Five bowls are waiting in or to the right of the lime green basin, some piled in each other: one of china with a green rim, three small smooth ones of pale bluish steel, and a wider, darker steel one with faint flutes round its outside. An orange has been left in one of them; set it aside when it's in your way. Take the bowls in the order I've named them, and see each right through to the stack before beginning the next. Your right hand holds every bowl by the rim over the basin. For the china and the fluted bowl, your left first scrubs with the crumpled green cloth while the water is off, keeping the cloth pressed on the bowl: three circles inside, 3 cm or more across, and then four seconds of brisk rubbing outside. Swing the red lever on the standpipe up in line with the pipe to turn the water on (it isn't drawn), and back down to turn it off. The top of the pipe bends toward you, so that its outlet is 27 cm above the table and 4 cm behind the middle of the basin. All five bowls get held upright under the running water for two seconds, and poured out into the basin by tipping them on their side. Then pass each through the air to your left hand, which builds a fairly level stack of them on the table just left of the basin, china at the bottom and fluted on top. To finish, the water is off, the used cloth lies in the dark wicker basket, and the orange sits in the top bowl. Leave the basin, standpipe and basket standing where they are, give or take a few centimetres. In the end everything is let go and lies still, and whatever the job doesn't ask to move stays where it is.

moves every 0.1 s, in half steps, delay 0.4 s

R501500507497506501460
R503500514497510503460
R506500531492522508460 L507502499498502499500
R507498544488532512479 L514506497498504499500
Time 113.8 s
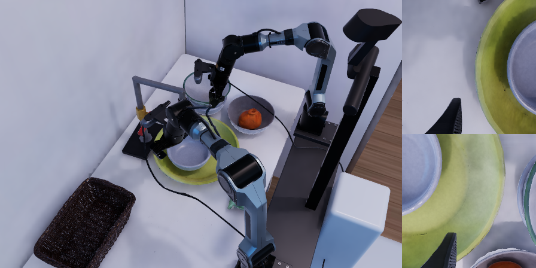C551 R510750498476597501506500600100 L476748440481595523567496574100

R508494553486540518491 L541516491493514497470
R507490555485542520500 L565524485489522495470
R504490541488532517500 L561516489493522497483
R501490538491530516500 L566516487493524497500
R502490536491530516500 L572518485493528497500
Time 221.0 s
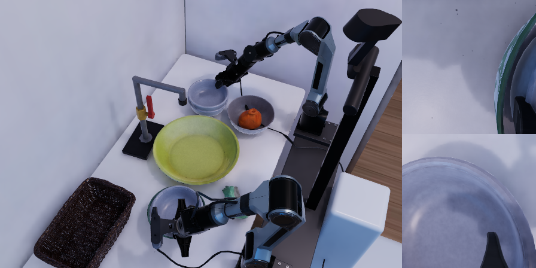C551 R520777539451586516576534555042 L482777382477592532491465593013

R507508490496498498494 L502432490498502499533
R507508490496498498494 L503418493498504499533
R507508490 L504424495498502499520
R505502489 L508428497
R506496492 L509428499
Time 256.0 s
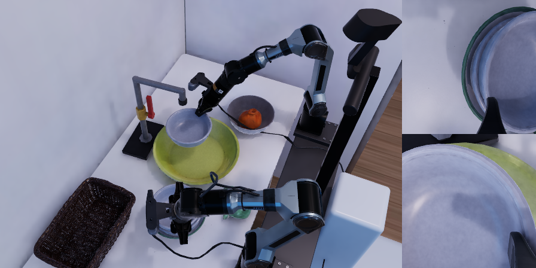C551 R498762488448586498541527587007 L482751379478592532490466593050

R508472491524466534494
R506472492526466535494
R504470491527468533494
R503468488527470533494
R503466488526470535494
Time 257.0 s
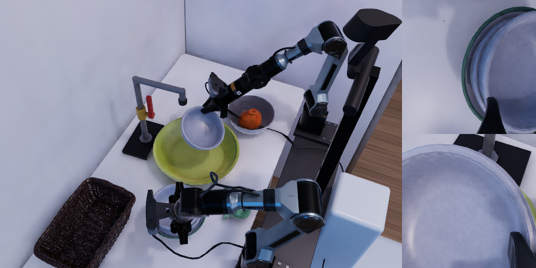C551 R502755485423563492489499599007 L482751379478592532490466593050

R506462487532480538494
R506462487532480538494
R507462488530482537494
R509462484533482536494
R510462482534482537494
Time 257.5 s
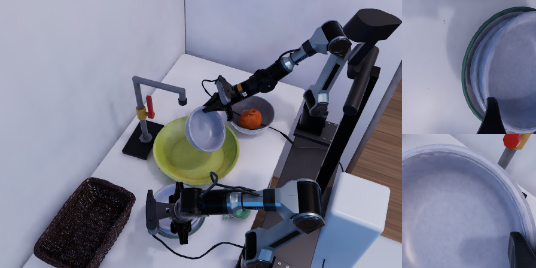C551 R503750482413547488472473592007 L482751379478592532490466593050

R512464483534484537494
R512464483534486538494
R514466482534488537494
R514470482534488537494
R515478485533490534494
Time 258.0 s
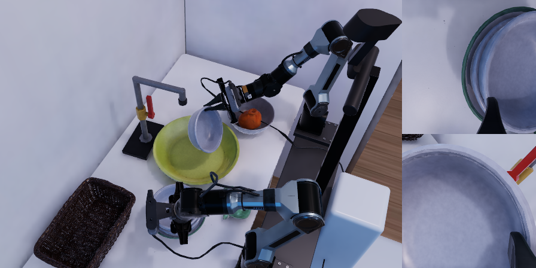C551 R504745478407532483468445577007 L482751379478592532490466593050

R514482488530492530494
R511486489524494525494
R510486491521496522494
R513488490521496522494
R513490490522496520494
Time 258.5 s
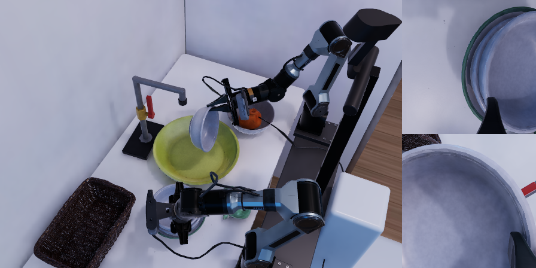C551 R506740474404515478475421557007 L482751379478592532490466593050

R511492494518498519494
R511492496514498517494
R509494499508500512494
R507494503501502507494
R506496502
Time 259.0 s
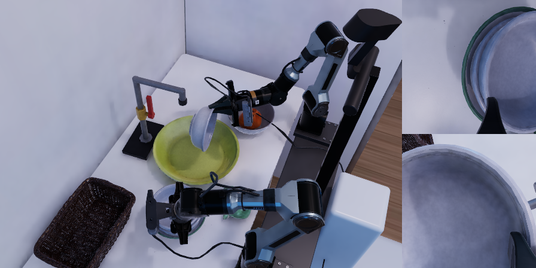C551 R507738471403506475484410541007 L482751379478592532490466593050

R505498504
R506498507
R505498509
R504498506
R500498504
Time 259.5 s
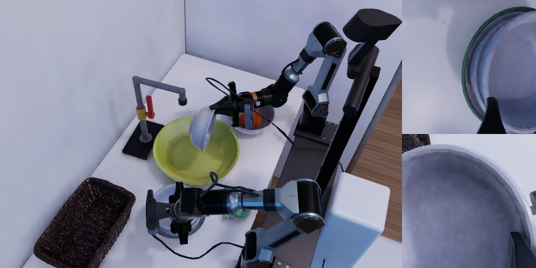C551 R508738470404503474488407535007 L482751379478592532490466593050

hold
hold
hold
hold
R499502502495500496494
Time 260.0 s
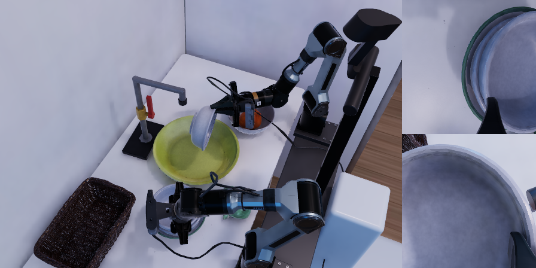C551 R508737470403501475489407536007 L482751379478592532490466593050

R497502503490500493494
R491506505480500485494
R486508507472500479494
R482506507465502474494
R480502507462502473494
R480504507462504473494
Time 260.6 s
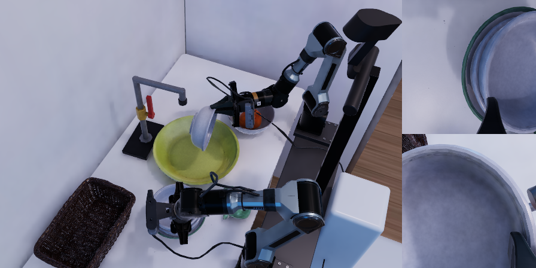C551 R508738471403502475488409540007 L482751379478592532490466593050

R482506507462506471494
R482508506462506471494
R485508504462508471494
R486508503462510471494
R488508503463510469494
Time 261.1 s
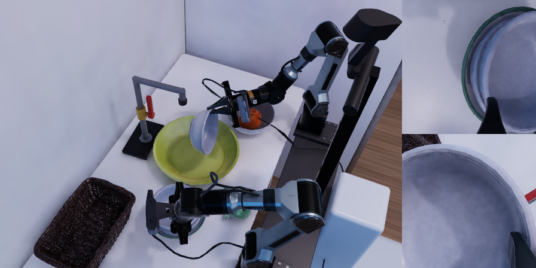C551 R505742472404516476472427563007 L482751379478592532490466593050

R488510503463512469494
R490512502465512470494
R493512501466514468494
R493512501466516468494
R496514500468518467494
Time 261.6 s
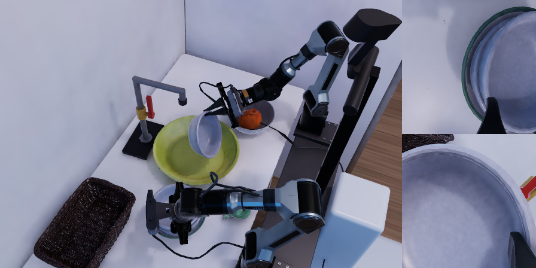C551 R503746473407530477464451579007 L482751379478592532490466593050

R498514499468518467494 L501498503
R502516496470520468494 L508494523498506499500
R502516494471520466494 L515490541498512499500
R506516492475520467494 L524484560498518499500
R506514492474520469494 L528482571499520497500
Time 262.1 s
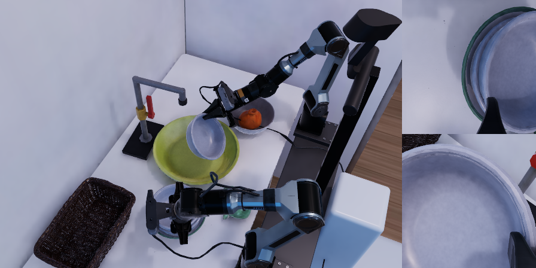C551 R502750473413545479467480592007 L482751379478592532490466593050

R506512492482516475494 L529484565499518497500
R508512492482518475494 L529484565499518497500
R508510491482518475494 L529486569497518497500
R508508491483518478494 L527490564497516497500
R508508491484520476494 L528490566495514496500
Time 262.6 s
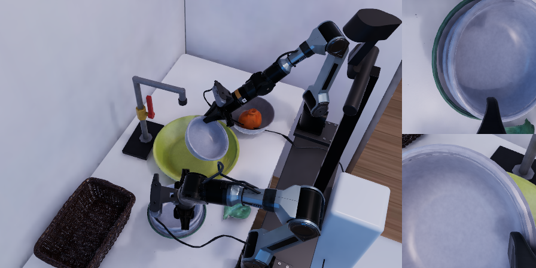C551 R504754472422560481480505598007 L487747392482592534502466594050

R511508489484522476494 L529490569495514496500
R510506491488520477494 L526490566497512497500
R513506490490522478494 L527492568497510497500
R513504490491522476494 L528490571497510497500
R513504490490522478494 L526492566497508497500
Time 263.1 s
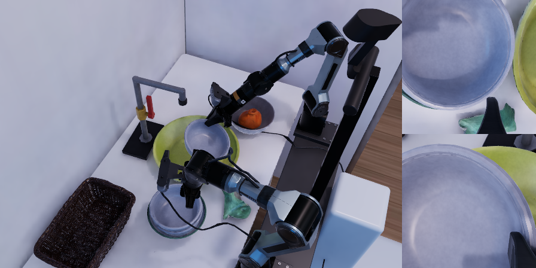C551 R505757471429568483493518598007 L492744404486593535513467593050

R513502490493522480494 L522492560496506498500
R513502490494520482494 L520496550
R512500492494520484494 L516498544
R511498496497516488494 L514500534496502498500
R507498499498512488494 L510500528
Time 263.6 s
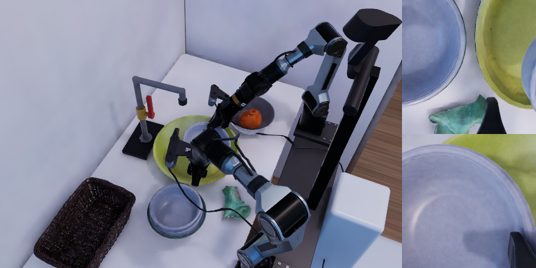C551 R508758468438577487513527595007 L498740420490593536521466592050

R508498497500514489494 L508502523
R509498495500514489494 L506502518
R509496493498516488494 L504504515
R511496496501516487494 L504504515
R507496499502512490494 L503504512
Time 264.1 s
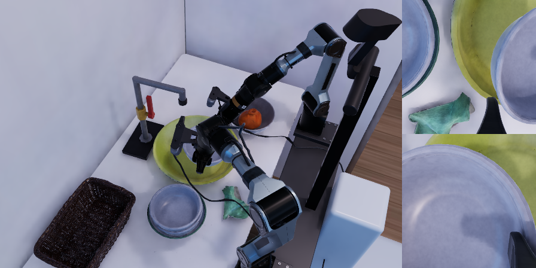C551 R510759466442581490525530592007 L501739427490593536522467592050

R509496499502512490494 L502506505
R509496499501512492494 L499508502
R506494501503510493494 L498508499
R504494502504506495494 L498508499
R500494504505502498494 L498508499
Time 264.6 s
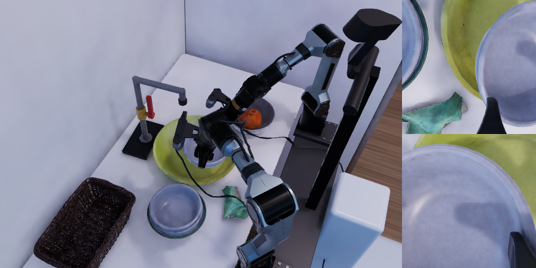C551 R512759464448585493538530588007 L503738431490593536522467592050

R500496504 L498506499
R499496506
R499494506
R500496504
R501498503
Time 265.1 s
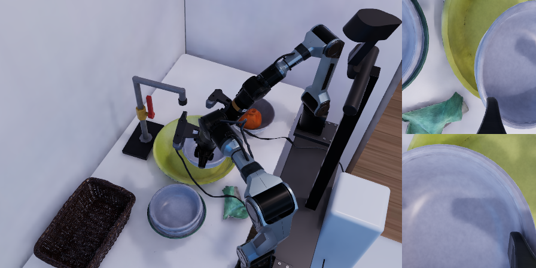C551 R512759464449586495542530585007 L503739431491593535522468592050

hold
hold
hold
hold
L497512497
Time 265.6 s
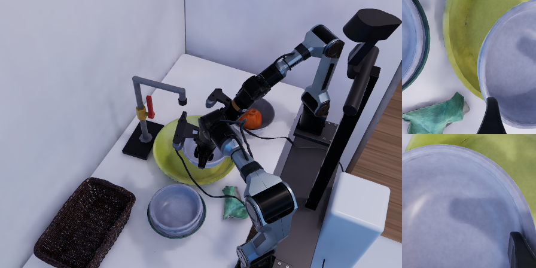C551 R512759464450586496542528586007 L503739431491593535522468592050

L496526494503500499500
L491552492
L487564490
L488558493506500501500
L490548498506500501500
L492540503506500501500
L493532506506500501500
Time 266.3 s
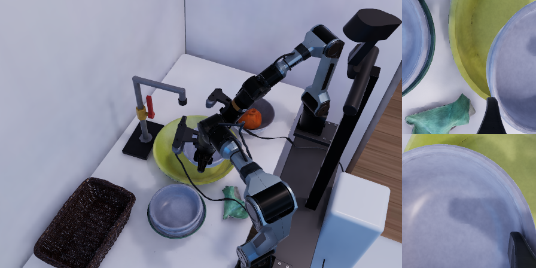C551 R512759464450586496542528586007 L502744429491594533522469592050

L494530504
L494526504
L497522503
L496520505
L498520506
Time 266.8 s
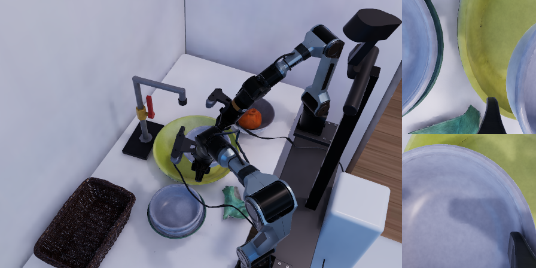C551 R512759464450586496542528586007 L500753429491593535523468592050

L498522506
L498518504
L498512504503498499460
L499506502503498499460
L499504502503498499464
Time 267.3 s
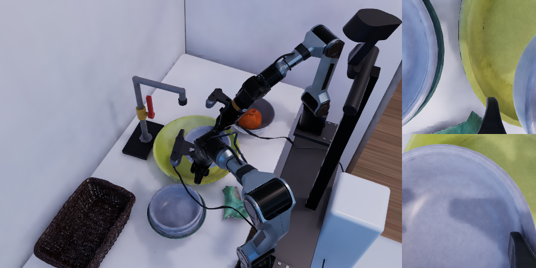C551 R512759464450586496542528586007 L500757429491593536524467592050

L500504500503498499484
L499506497501498498495
L499506497502494496495
L499504497501494498495
L497504497
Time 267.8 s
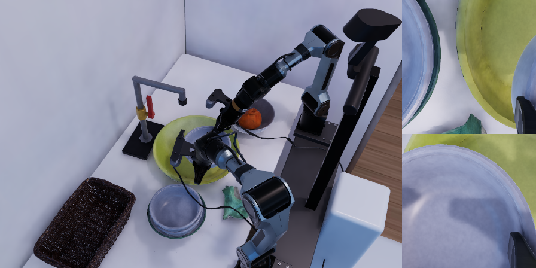C551 R512759464450586496542528586007 L500758430491593537525467591006

L497502497
hold
hold
hold
hold
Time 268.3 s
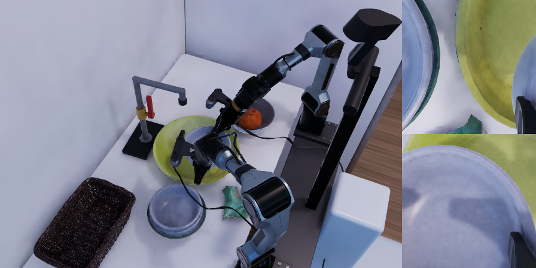C551 R512759464450587497542527587007 L500759430491592537525466591006

R500498500500500500536
R500498500500500500536
R502500501500500500527
R504506502501500498507 L504490511502514505496
R504508502 L506488511502514505496
R504508502 L504490511502512505496
R504508502 L504490511503508503496
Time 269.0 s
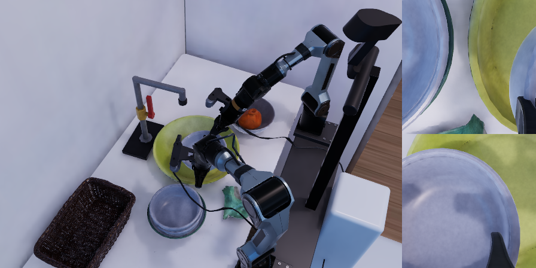C551 R512758464449586496542529586039 L499761428491593535516467593005

R504506502 L503492508
R504506502 L501496503
R504494506 L501496503
R505482509
R506460518500502500500 L497494492
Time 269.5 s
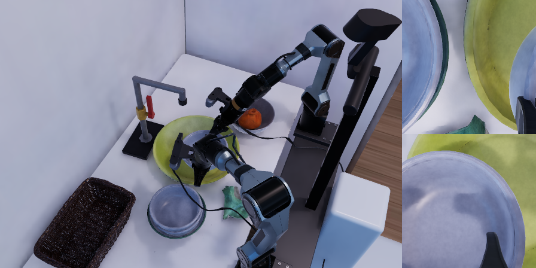C551 R512757464449586496542529586042 L499760429491593536522467592005

R503438528498502504500 L492492483501496498496
R492440534493506512500 L481486457500494500496
R483454534490510518500 L472482434502490501496
R481470529490510518500 L473484432501490503496
R476484525487510520500 L475488426499490502496
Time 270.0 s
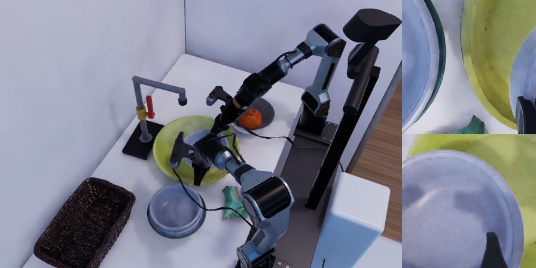C551 R513755465449586496542529586042 L499759429491593536523467591005

R472490525484512522500 L476490420498488499496
R468490528483514523500 L474488413498488499496
R476490520488510519500 L483494434498490499496
R474488519488508519460 L485496435498488499496
R471488522487508520460 L482496429500486500496
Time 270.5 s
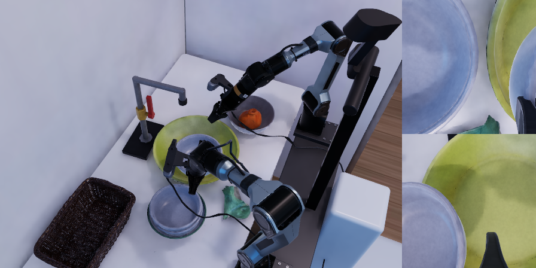C551 R510748470440580493544540580042 L494755418487592537519465592005

R465488526485510524473 L478496414500482500496
R475490518488508519493 L486498435499486497496
R473492517485508520500 L486500435499486497496
R470494520485508520500 L487502429498484495496
R463494525482508523500 L482502416500480496496
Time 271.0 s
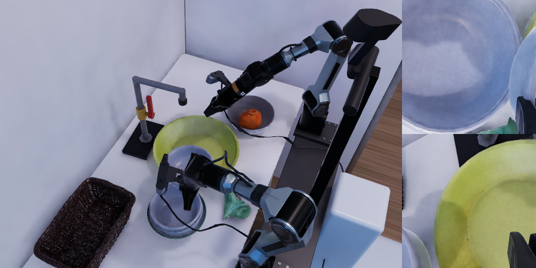C551 R504747475430571490544554572004 L489752404482592536511466593005

R472498519487506516500 L489504439500484496496
R465498520483506519500 L494504443500486496496
R454498526476508525500 L493506440501484494496
R442496529468508530500 L497506451501486494496
R439494530464506533500 L500506470501492494496
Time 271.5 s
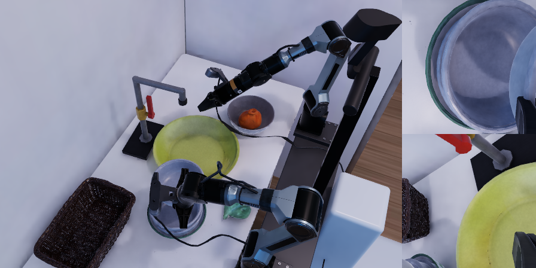C551 R498745479420558488540568562000 L483751389478592533500466594005

R439490526462502532500 L505504489502496496496
R440490522462498532500 L506504496
R441488520462496532500 L505504498
R437484519462494534500 L505504498
R456480512476494527500 L505504498
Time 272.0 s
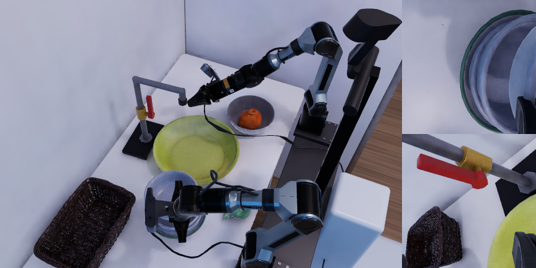C551 R488745484410541484530584544000 L481751380477592531492467594005

R461480509476492525500 L506504501
R464482508479492524500 L506504501
R461484509479492524500 L504502500
R466486509481492520500
R471486507483494519500
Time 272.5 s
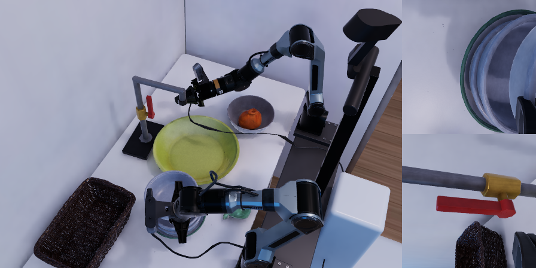C551 R478745488405519475513597522000 L482751380477592531491466594005

R476486505487494516500
R478488506488494517500
R482488507490494513500
R482488507490494513500
R482488506490494513500
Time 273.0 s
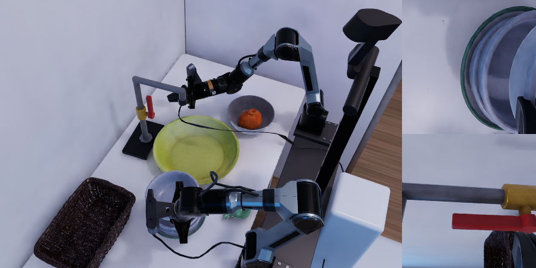C551 R471744489405502470500600507000 L482751380478592531491466594005

R488490503493496512500
R492492503497498507500
R497492503
R496492505
R496492505
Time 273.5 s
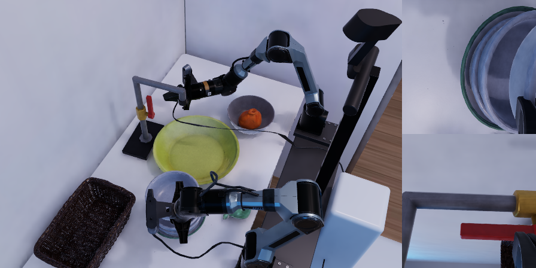C551 R468743490406493467493600499000 L482751380478592531491466594005

R497492503
R497494503
R499496502
hold
hold
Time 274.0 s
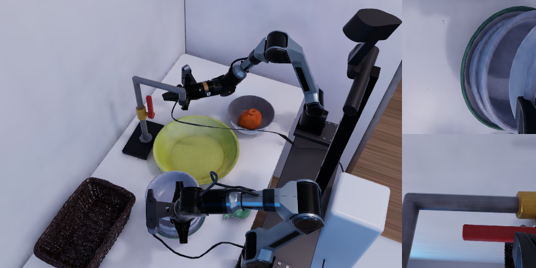C551 R467743490406492467492600499000 L482751380478592531491466594005

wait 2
R490498493 L500512500
R481496489 L499524502
R461492475 L497544501
R444494463 L493558501
R441496451501500494500 L491558501
